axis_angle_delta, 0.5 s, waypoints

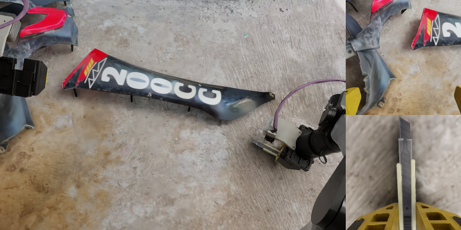R 284 -335 15, 14 25 -96, 87 -50 -1, 15. L 373 246 249, 49 -16 -85, -22 -97 6, 93. Camera 4 11 856, 42 -9 -91, -4 -100 8

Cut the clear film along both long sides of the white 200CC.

right position: 0.0 -0.2 0.6; rotation: -1.00 0.02 0.00 0.6; gripper: 2.7
left rotation: -0.15 0.99 0.00 0.1; gripper: 9.3
